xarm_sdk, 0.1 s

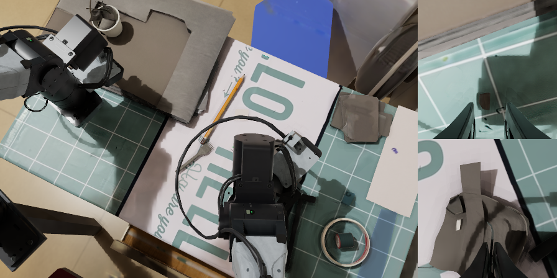R 414 -20 52, 56 2 -83, 1 -100 -1, 6. L 258 327 25, 4 0 -100, 1 -100 0, 26. Camera 239 -16 826, 17 16 -97, 69 -73 0
right.set_servo_cartesian([413.9, -19.7, 51.5, -179.2, -34.0, 0.1])
right.set_gripper_position(51)
left.set_servo_cartesian([257.8, 327.4, 25.2, 179.8, -2.3, 0.7])
left.set_gripper_position(224)

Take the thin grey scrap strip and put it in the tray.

right.set_servo_cartesian([414.8, -20.9, 48.4, -179.8, -34.2, 0.2])
right.set_gripper_position(29)
left.set_servo_cartesian([249.4, 327.9, 23.1, 179.6, -0.3, 0.7])
left.set_gripper_position(233)
